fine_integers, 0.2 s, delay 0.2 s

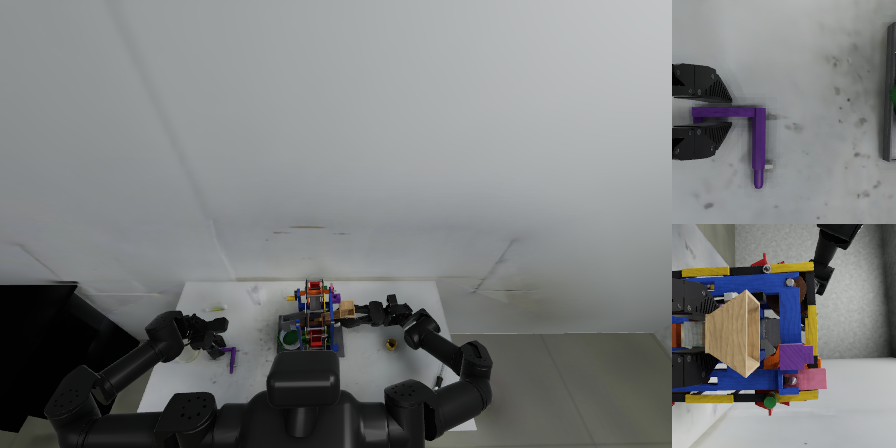R 379 -101 175, -6 100 -1, 100 6 -4, 30. L 317 373 19, 2 -20 -98, -100 -9 0, 23. Camera -91 -56 1232, 67 -3 -74, -2 -100 2
37904,-10074,17545,-11890,-12109,-11277,2984,31738,37324,1938,22102,-20283,2197,2253

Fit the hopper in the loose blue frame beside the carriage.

37920,-9832,17070,-11897,-12116,-11285,0,31727,37333,1942,22107,-20287,2195,2196
